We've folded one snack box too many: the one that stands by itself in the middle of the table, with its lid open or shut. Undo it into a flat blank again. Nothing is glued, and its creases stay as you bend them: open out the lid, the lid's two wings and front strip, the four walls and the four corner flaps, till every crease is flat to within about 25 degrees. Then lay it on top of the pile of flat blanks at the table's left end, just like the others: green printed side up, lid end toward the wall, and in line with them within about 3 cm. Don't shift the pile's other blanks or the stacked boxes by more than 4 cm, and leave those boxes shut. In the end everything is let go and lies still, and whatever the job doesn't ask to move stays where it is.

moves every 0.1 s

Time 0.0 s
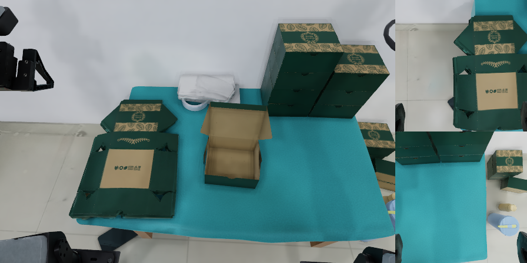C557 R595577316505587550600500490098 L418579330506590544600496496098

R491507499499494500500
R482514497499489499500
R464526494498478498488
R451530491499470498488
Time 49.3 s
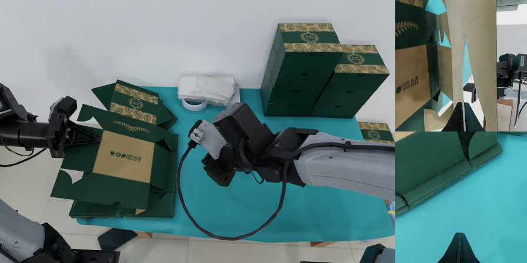C557 R501634316446578532552501585000 L437620325593537508537407502002

L500498501
hold
hold
hold
R498498492505502498500 L501497503499500501499
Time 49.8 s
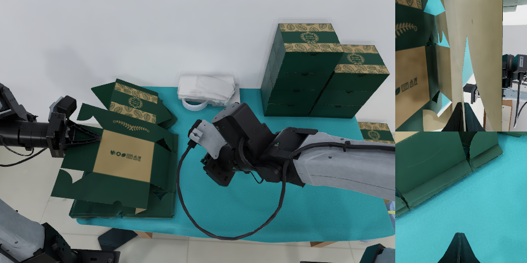C557 R500634316445577532552501585000 L437620325593537509537407501002

R496496483509503496500 L503495505497500501499
R493495468516506493500 L504493507496500501499
R494494460522510491500 L506492508494500501499
R493495460526513490500 L508492507494500500499
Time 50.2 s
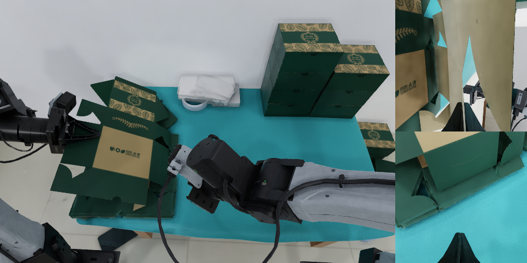C557 R491632301449575542547483587000 L437618328592538509537407504002

R494497468528516490500 L508492507493500500499
R489500474528518491500 L508492507493500500499
R481502477528519491500 L508492507493500500499
R473497486528518493500 L507495505494500500499
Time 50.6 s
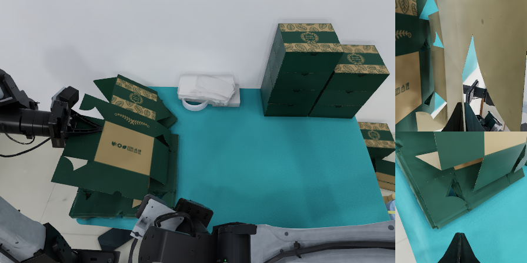C557 R481634286461567563546455576000 L438616330592538507538408508002

R469493495528517497500 L505497502495500500499
R468491507523514499500 L504499501496500500499
R469491512517512500500 L504499501
R470492514513509500500 L504499501
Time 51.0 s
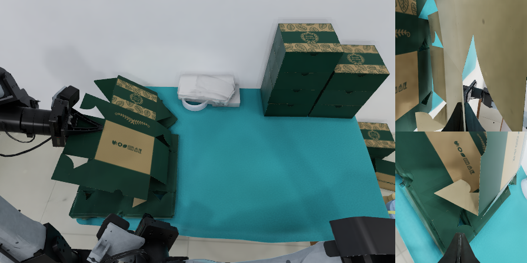C557 R467633285470554579551439561000 L439616330592538507537408510002

R471494512511507500500 L503499501
R479497510509506499500 L502500500
R485499509507505498500
R495499507505504498500
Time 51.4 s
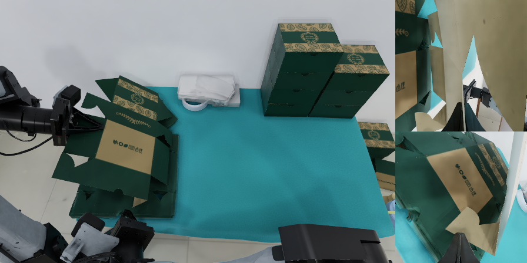C557 R457633287472549583553436556000 L439615330592538506537408511002

R501499506504503498500
R506499506504503498500
R506500505503502498500
R506501505503502498500
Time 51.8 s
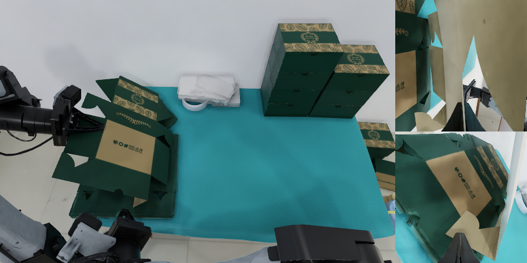C557 R457632287472548583553435555000 L439615330592538506537408511002

R506501505503502498500
R506502505502502498500
R505503504502502498500
R504503503
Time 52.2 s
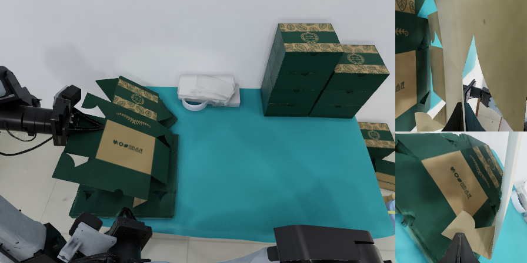C557 R457632287474546585553434553000 L439615330592538506537408511002

R503503502
R502501501
hold
hold
R497506510
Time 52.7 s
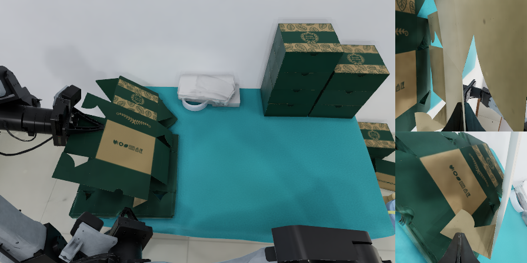C557 R458632288474546585553433552000 L439615330592538506537408511002

R493511519
R490516527
R492520532499499497500
R499524521498498497500
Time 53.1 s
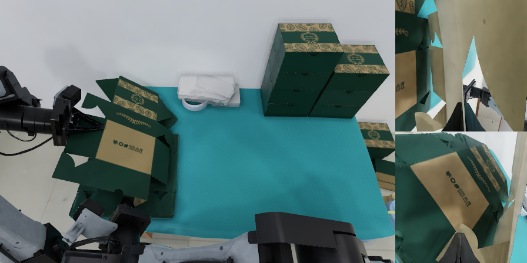C557 R455636295475544586556434550000 L439615330592538506537408511002

R506528507498497496500
R514528498498497496500
R519527496498497497500
R523519496498497498500
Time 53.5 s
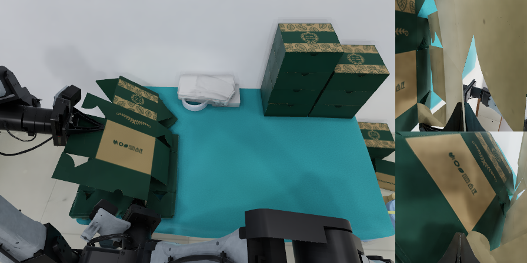C557 R461645297476545586554432550000 L439615330592538506538408511002

R526511495498497499500
R525498496498497501500
R524488497498498503500
R521485497498498503500
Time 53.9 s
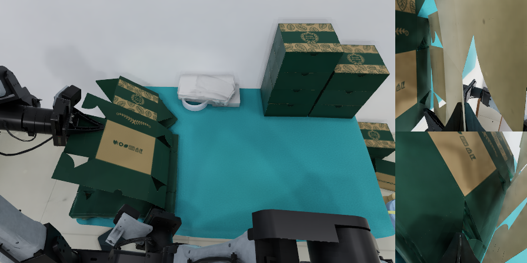C557 R471650296478546586551430550000 L439615330592538506538408511002

R517481498498498504500
R508480499498498505500
R500483499498498505500
R500485484498498505500
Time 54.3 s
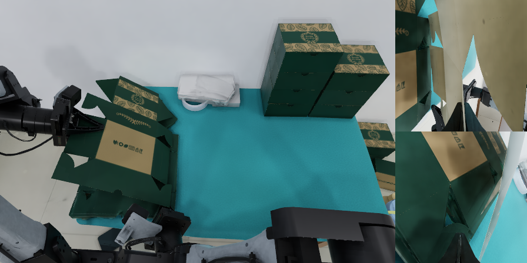C557 R475647296478546586551430550000 L439615330592538506538408511002

R505485470498498504500
R515480471495498507500
R521475478492498512500
R530470493487498514500
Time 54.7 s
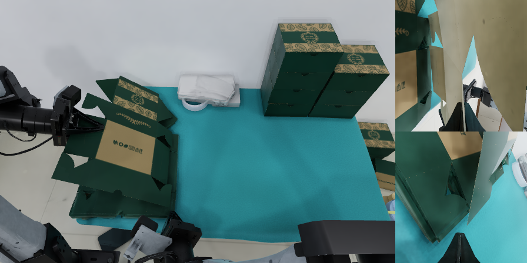C557 R482645289476549584550432554000 L439615330592539506538408511002

R535471499482497513500
R531476508477495513500
R527481517474494513500
R520487524474492512500
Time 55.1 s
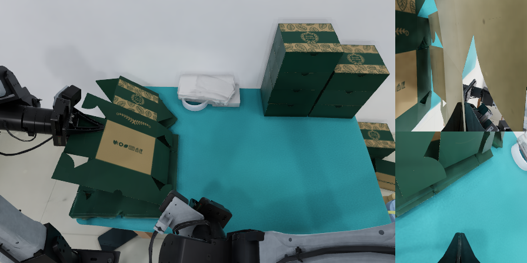C557 R495637294470560574559451564000 L439615330592539506538408511002

R513490524475489511500
R504493519479488509500
R498494513483487508500
R494496501488487506500
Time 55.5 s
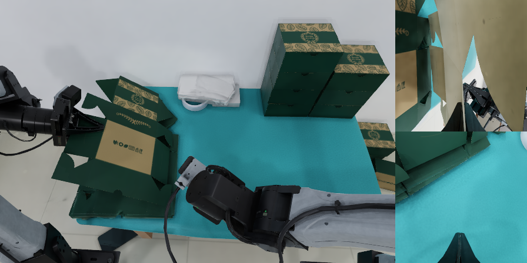C557 R500636304464571560560468573000 L439615330592539506538408511002

R491493495493489505500
R490490492496491505500
R492489494498494505500
R494488496499495505500
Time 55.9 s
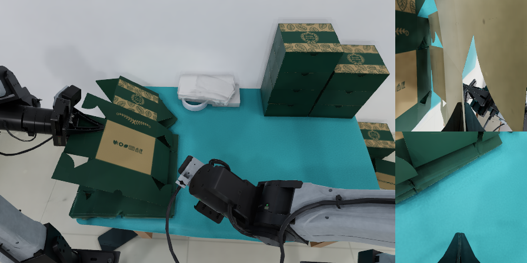C557 R500637303460573555557472578000 L439615330592539506538408511002

R495488497499496505500
R496491498499497504500
R497496499
R498499499
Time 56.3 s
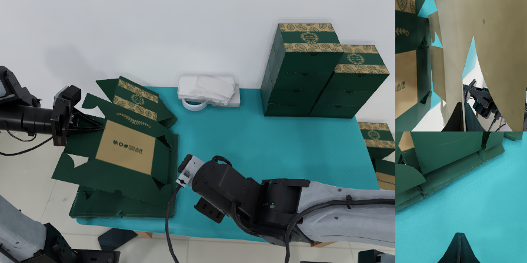C557 R498635303456572553555475580000 L439616330592538506538408511002

hold
hold
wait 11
R494499507498500501500 L493508498501501498499
R488499512496500502500 L485515495502502496499
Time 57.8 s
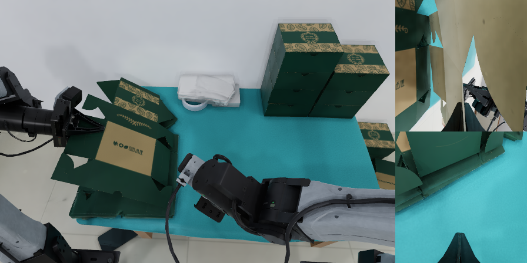C557 R498634304455572553556476580000 L439617329593537504536408513002

R475500520492498503500 L481524495505502495499
R466506523488496503500 L478528495509501496499
R464512521485494503500 L482531494510502497499
R465514516483492503500 L487533491509502497499
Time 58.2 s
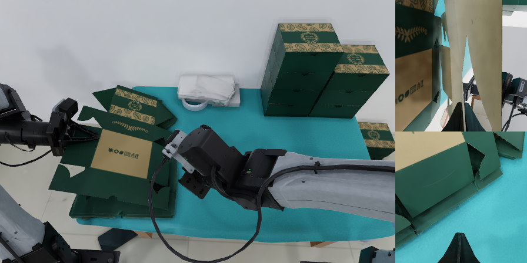C557 R489633314451573547558486580000 L433625329595530505530405510002

R466514509484492503500 L492532490508502497499
R466514506485492503500 L495531491508502497499
R468517502489494502500 L497528493506501498499
R471520502492496500500 L498526494505501498499
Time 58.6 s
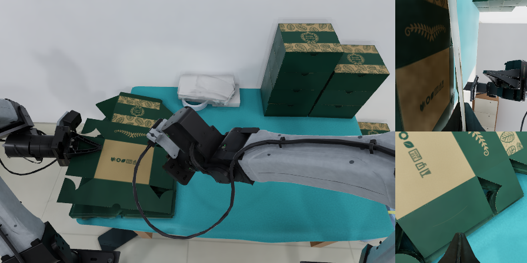C557 R479634319446576537554497584000 L432635327596526505526403504002

R474525500494497499500 L499521495503500498499
R475526499496498499500 L499518496502500498499
R482522497496498499500 L499511497
R488516495496499499500 L498506498
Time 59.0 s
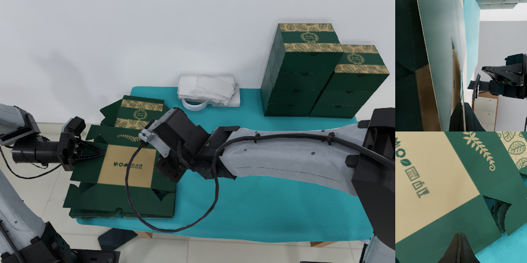C557 R474639321447577536554498584000 L432640326597524504524403503002

R491510494497498499500 L498503499
R492509493497498500500 L498502499
R493510492497498499500 L498502499
R494511492497498499500 L498502499
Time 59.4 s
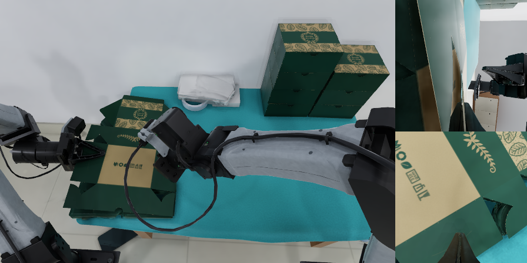C557 R474639322446577536554499584000 L432640326597524505524403502002

R494509493497498499500 L498502498
R496506494 L499501499
R497502497
R499501498
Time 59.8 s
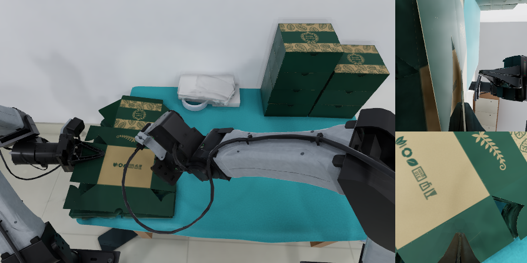C557 R472641320446577533553500585000 L432641326597524506524403502002

hold
R501502500
R501502500
hold
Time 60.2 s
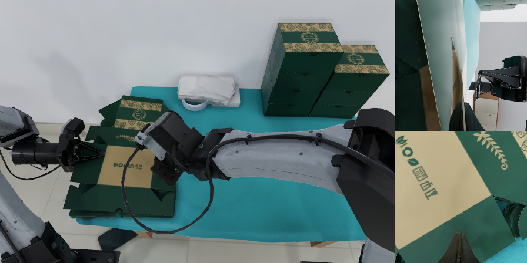C557 R472641320446578533552501585000 L432641326597524506524403502002

hold
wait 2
R499508500
R497517500
R497521500
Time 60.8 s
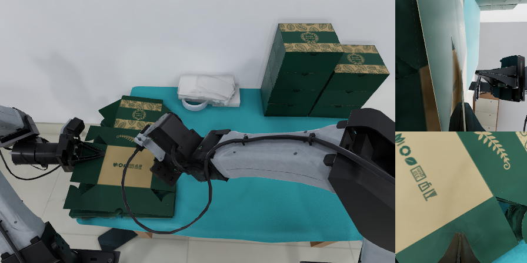C557 R471643320446578533552501585000 L432641326597524506524403502002

R500522499
R503519498
R505519497
R507519496
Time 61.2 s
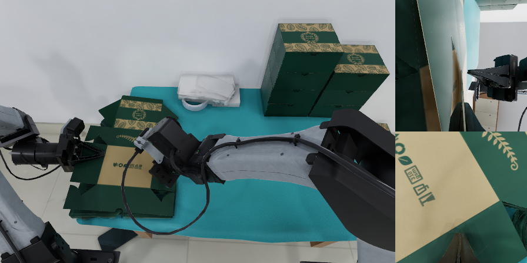C557 R469647321445577533552501585000 L432641326597524506524403502002

R507518496
R507514496
R507512496
R507512496
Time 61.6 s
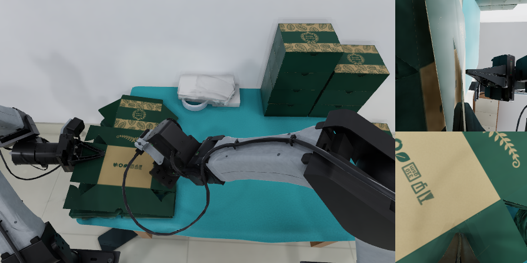C557 R469648321445577533552501585000 L432641326597524506524403502002

R507512496
R507512496
R507510496
R505508497
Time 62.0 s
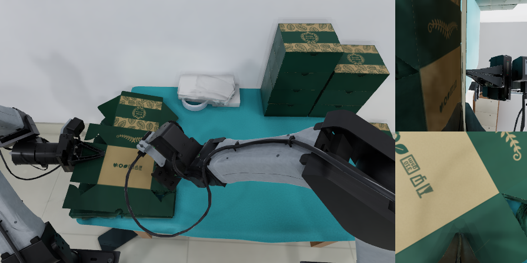C557 R470650320445577533552501585000 L432641326597524506524403502002

R503505498
R503504499
R503504499
R503504499
R502504499
R502503499
R502503499
R502503499
R501503499
R501503499
R501502499
R501502499
R501502499
R501502499
R501502499
R501502499
R501502499
hold
L500500500500500500514
L500500500500500500508
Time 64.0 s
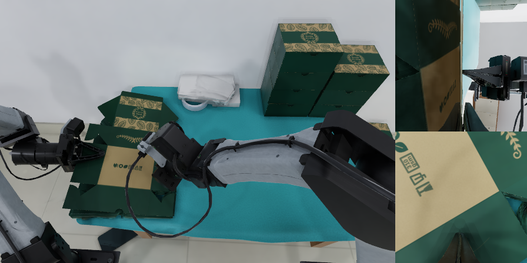C557 R471650320446577533552501585000 L432641326597524506524403502008

hold
hold
hold
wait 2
L494504500500497500500
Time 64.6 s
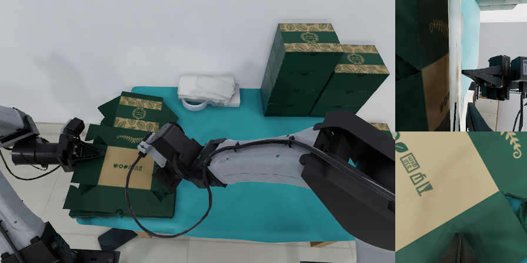C557 R471651320446577533552501585000 L431641326597524506524403502009

L489508500500495500500
L484510500500493500500
L483511500499493500500
L481511499499493502500
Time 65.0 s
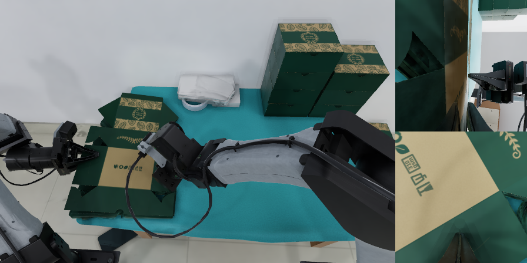C557 R471651320446577533552501585000 L426644327596524514524403503009

L479511499499493503500
L477509499499493504500
L477509498498494504500
R500490500 L477508498497494505500
